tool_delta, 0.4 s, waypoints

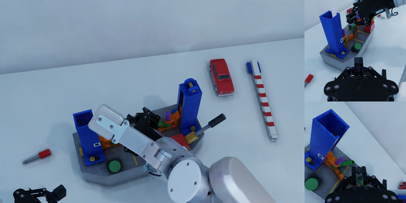R -43 586 329, -45 54 72, 52 -49 70, 11. L -162 574 183, 67 27 69, 71 -1 -70, 0. Camera 731, 0 84 55, 100 0 0

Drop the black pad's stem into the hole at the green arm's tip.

R498497527500509536489 L500500500500500500500
